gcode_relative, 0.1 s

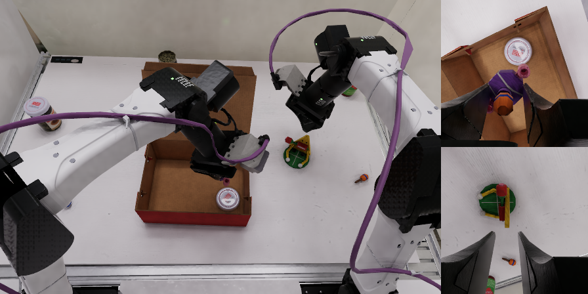R 407 -247 134, 16 24 -96, 87 -49 2, 30. L 262 -25 161, -19 -52 -83, -90 43 -6, 42. Camera -1 5 702, 51 -4 -86, -2 -100 4

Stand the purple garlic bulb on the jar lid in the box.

T1 G91 G1 X0.0 Y0.0 Z0.0 A0.0 B0.0 C0.0 S29.9
T2 G91 G1 X-0.7 Y-2.6 Z-0.8 A-0.2 B0.1 C-0.6 S0.0
